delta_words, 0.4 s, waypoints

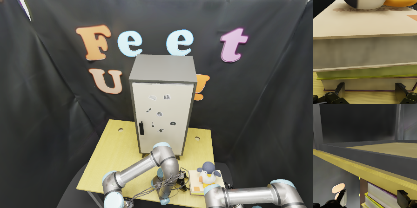R 564 1511 571, -58 -21 79, -81 0 -59, 88. L 276 1483 573, 80 59 -8, -10 0 -100, 88. Camera 1500, 0 68 73, 100 1 0

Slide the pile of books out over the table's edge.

R right 0 L right 17 up 1 near 2 tipaway 0 close 1
